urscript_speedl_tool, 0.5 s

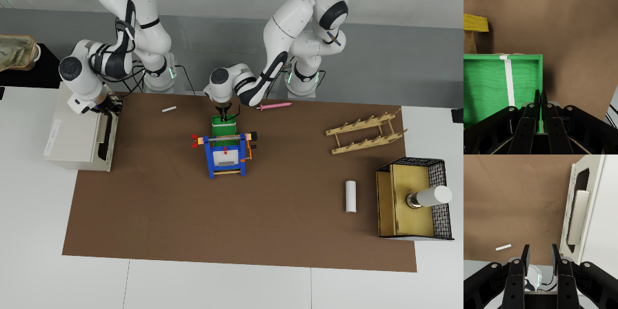R -479 1151 495, 0 100 0, -100 0 -3, 32. L -43 1390 583, 0 100 -5, -7 5 100, 5. Camera 1449, 0 96 27, 100 0 0

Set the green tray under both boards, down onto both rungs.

speedl(in_tool([0.000, 0.000, 0.000, 0.00, 0.00, 0.00]), a=5) # right
rq_move(160) # right
speedl(in_tool([0.000, -0.038, 0.000, 0.03, 0.00, -0.01]), a=5) # left
rq_move(255) # left
